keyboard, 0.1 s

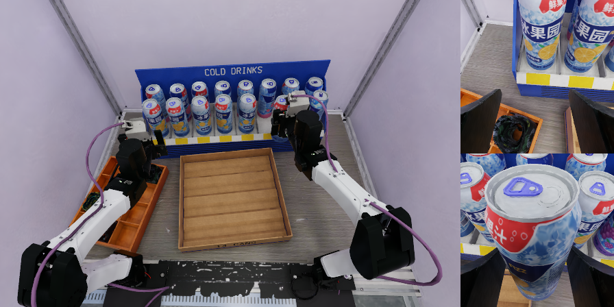R 172 617 558, -16 18 97, 99 -2 17, 65. L -295 654 496, -15 19 97, 99 0 15, 79. Camera 892, -1 83 56, 100 2 0

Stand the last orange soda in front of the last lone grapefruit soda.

R> a4 f1 w15 i2 j1 x41
